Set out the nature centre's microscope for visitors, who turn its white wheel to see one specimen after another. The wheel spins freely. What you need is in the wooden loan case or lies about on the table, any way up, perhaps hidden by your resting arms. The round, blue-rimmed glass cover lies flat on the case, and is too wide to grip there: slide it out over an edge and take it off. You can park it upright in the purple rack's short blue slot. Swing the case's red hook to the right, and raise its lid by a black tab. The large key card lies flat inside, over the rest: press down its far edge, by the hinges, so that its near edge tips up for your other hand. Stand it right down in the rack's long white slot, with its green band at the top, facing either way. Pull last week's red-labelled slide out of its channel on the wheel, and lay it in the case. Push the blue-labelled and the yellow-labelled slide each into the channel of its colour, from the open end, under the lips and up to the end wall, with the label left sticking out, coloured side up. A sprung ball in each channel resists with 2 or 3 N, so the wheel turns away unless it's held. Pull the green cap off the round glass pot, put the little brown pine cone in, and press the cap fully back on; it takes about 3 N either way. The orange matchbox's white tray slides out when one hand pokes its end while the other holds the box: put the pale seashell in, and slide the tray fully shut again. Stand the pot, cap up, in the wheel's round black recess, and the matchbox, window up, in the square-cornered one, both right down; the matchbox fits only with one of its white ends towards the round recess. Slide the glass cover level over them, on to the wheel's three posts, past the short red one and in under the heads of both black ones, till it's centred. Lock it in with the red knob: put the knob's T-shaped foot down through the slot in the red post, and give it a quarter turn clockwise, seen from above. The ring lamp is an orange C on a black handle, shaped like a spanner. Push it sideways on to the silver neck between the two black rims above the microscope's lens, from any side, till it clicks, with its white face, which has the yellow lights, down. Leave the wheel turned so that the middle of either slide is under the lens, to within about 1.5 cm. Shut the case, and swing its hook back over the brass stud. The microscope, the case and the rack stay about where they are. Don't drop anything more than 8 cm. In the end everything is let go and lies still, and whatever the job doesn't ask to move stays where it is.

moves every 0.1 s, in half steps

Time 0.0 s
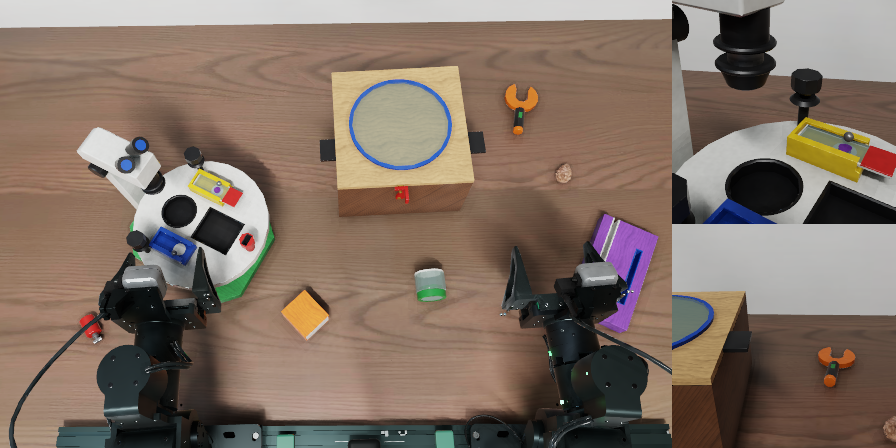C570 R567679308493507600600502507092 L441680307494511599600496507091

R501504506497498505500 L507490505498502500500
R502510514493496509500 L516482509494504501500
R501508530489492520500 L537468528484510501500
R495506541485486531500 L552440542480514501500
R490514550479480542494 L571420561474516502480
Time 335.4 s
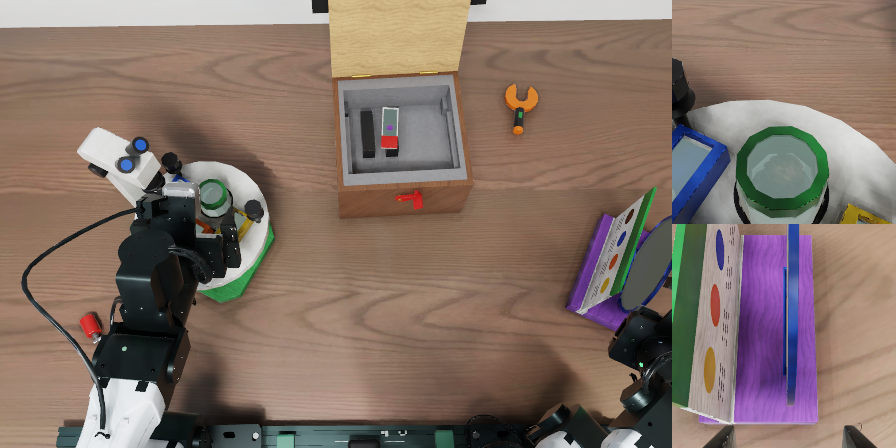C570 R600688287532571563589499455034 L450682324504547588600500496086

L502480498508500499500
L502476502510500498500
L502478502508500499500
L502478502508500499500
L502478502508500499500
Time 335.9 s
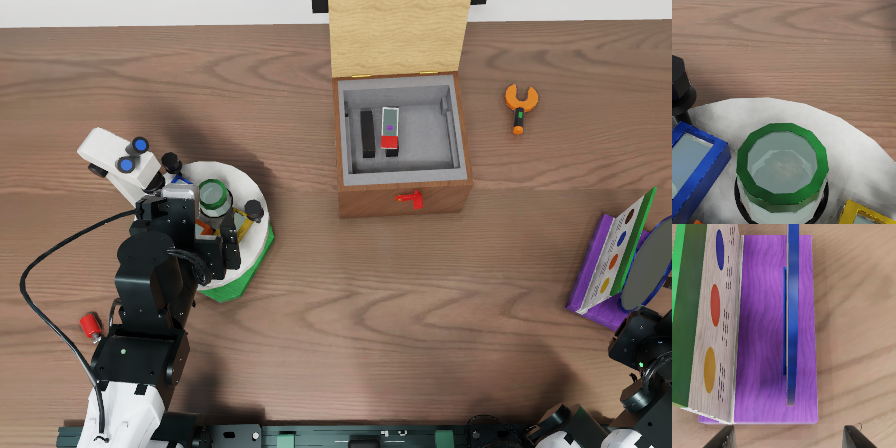C570 R600688287532571563589499455034 L450682323504546588600500496086

L502482502508500499500
L503486504
L502492502
hold
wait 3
R499518504496500503500
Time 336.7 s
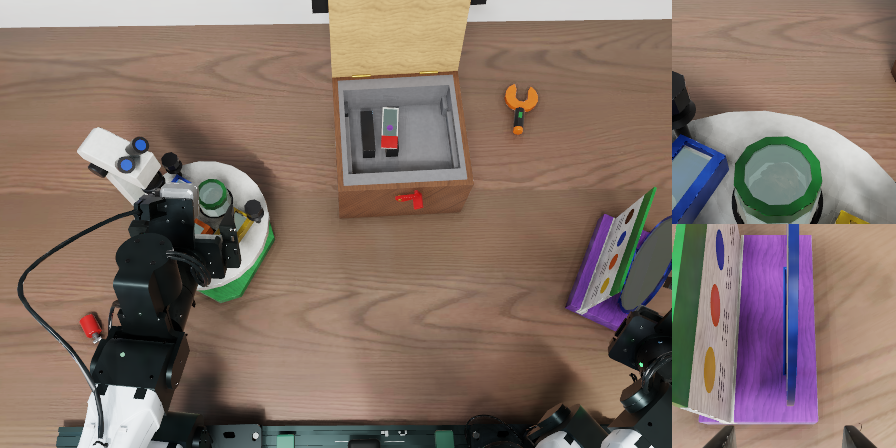C570 R600688287532571563589499455034 L451680323505544590600499495086

R498534511495498505500
R506542523495500505500
R516542536495502505500
R521540539495504505500
R523540537495506505500
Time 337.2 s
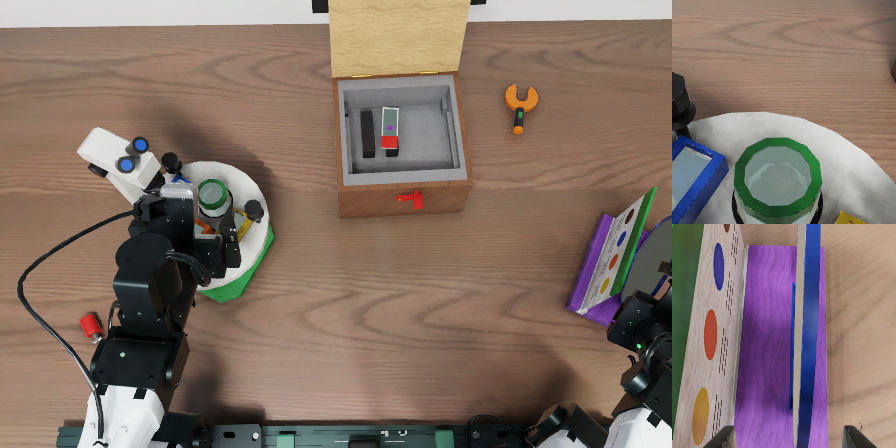C570 R603695295530571564591500458034 L451680323505544590600499495086

R514538522496508503500
R508538509496508503500
R502534500496506503500
R502528500496504503500
R507508503498504498500
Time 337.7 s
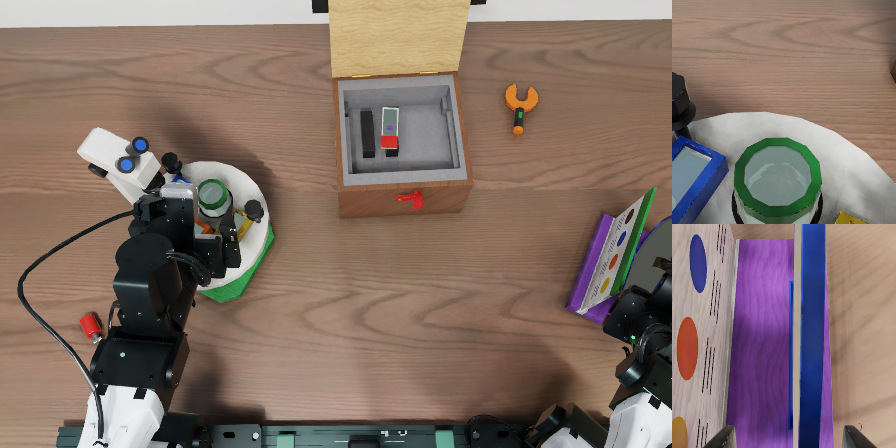C570 R605701297531571563590500456034 L451680323505544590600499495086

R513488506501506496500
R513484506503504495500
R509486507
R507488505
R507488505
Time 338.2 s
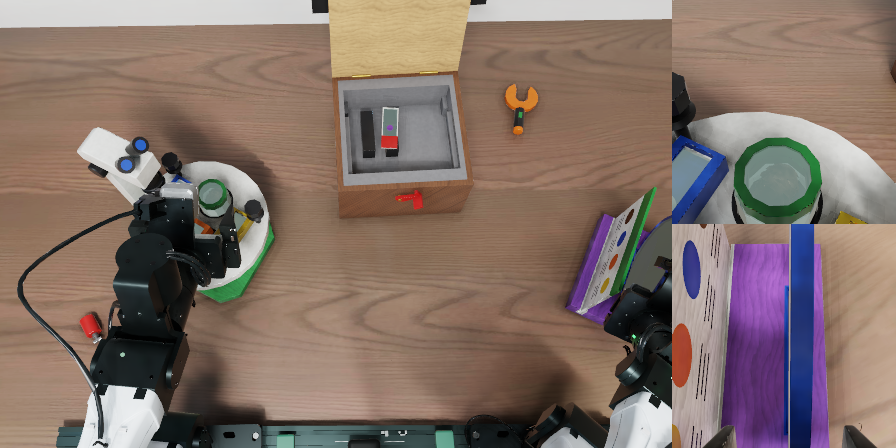C570 R605701298532571563589500455034 L451680323505544590600499495086

R507490503
R507488503
R507490503
R507490505
R507490505
R505490503
R503490504
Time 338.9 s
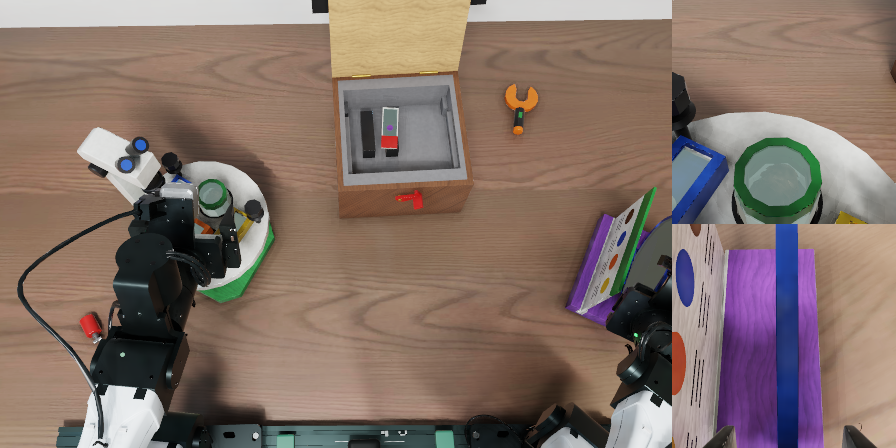C570 R606700298533570563589499454034 L451680323505544590600499495086

R500494502
hold
hold
hold
R498500500498500500467
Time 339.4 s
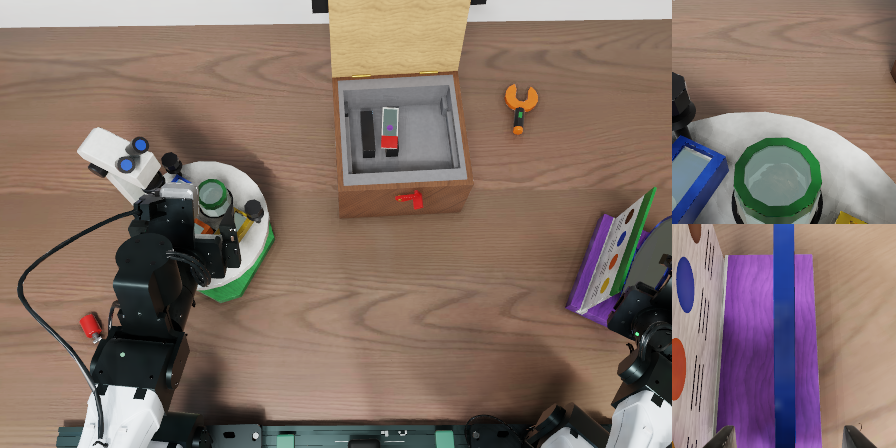C570 R607699298533570563589499454022 L451680323505544590600499495086

R498500500500500500467
R500500500500500500490
hold
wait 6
R503472504504500497497 L493496493496498501500
R508444509509500492497 L487492486492494501500
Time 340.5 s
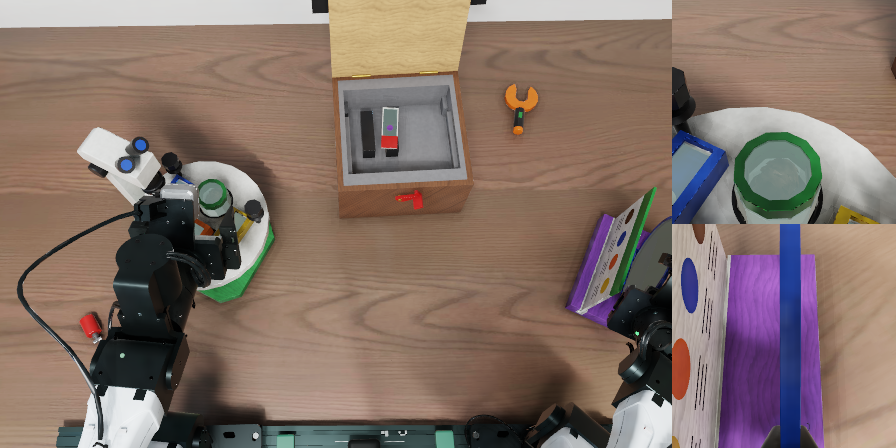C570 R606699298533571563589499454004 L451681322505546589600499495086

R508420509509500492497 L480480469484492501495
R508402509511500492497 L474456458482490501495
R515376518522508486497 L471440450480488499490
R522364523532516484497 L467436447480488499490
R517360529540522485497 L468444453480486499490
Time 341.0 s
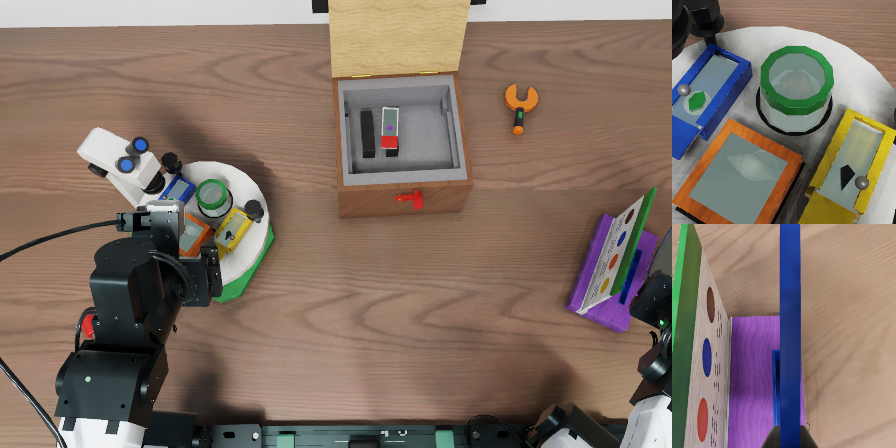C570 R608681300539563567587499450004 L447677309501564577600500499073

R510362535545522488497 L472452458480488499490
R494370546550518493497 L481462471488492500490
R483374552555516499497 L487466482494494499490
R460392562552510507497 L490480492496496501490
R449408568551506514497 L494484499498496500490
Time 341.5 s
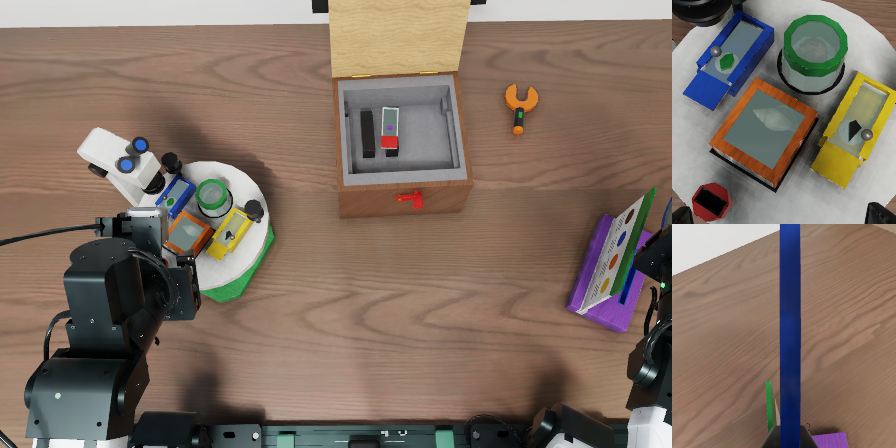C570 R603660312543540581585512449004 L445671304498570571600500502054

R433440568544502521497 L492490501500496500490
R424464564539498524497 L494492501500498500490
R408478556535494528497 L494494501500498498492
R401486552532492531497 L494494501
R389498541528488534497 L496494501
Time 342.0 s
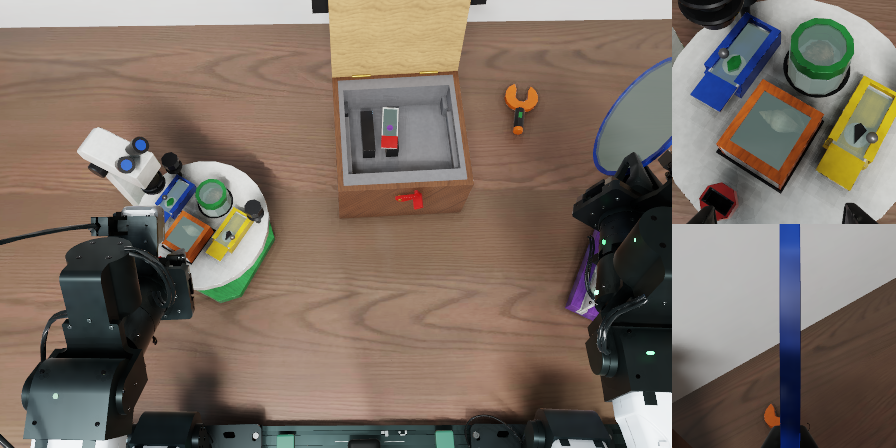C570 R583651326529524593587534464004 L444671304497570571600500504041

R381506537524486534497 L500494502
R374516524519482537497 L500498500
R373520516515482538497
R372526502513480538497
R369528494511478539497
